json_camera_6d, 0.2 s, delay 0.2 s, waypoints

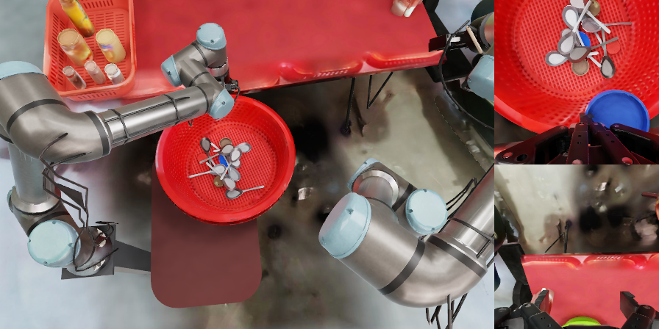R 501 -297 842, -4 -16 99, -99 11 -2, 87. L -91 -236 1189, 2 35 94, -100 9 -2, 2. Camera 1116, -1 -34 -94
{"right": {"position": [0.501, -0.297, 0.842], "rotation": [0.108, 0.980, 0.166, -0.993, 0.113, -0.020], "gripper": 0.087}, "left": {"position": [-0.091, -0.236, 1.189], "rotation": [0.092, 0.931, -0.353, -0.996, 0.091, -0.018], "gripper": 0.002}}

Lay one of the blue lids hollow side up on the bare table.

{"right": {"position": [0.501, -0.298, 0.842], "rotation": [0.108, 0.980, 0.166, -0.993, 0.113, -0.020], "gripper": 0.087}, "left": {"position": [-0.151, -0.348, 1.230], "rotation": [0.080, 0.937, -0.340, -0.997, 0.076, -0.026], "gripper": 0.000}}
